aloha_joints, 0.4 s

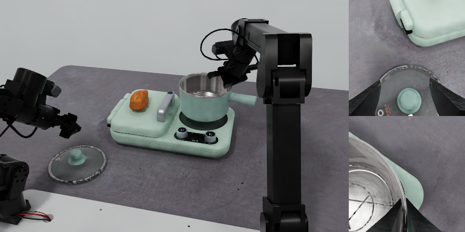R joints 16 119 111 -52 -9 -17, 494 -144 157, 41 27 -87, 56 -83 1, 4. L joints -13 27 26 -40 2 3, 206 249 134, 70 -21 -69, -29 -96 -1, 58. Camera -416 -185 615, 82 19 -54, 22 -97 0
[-0.227, 0.475, 0.449, -0.694, 0.029, 0.046, 0.66, 0.271, 2.085, 1.943, -0.913, -0.158, -0.297, 0.05]

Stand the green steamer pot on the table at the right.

[-0.227, 0.475, 0.449, -0.694, 0.029, 0.046, 0.66, 0.124, 1.855, 1.605, -0.795, -0.115, -0.211, 0.00]
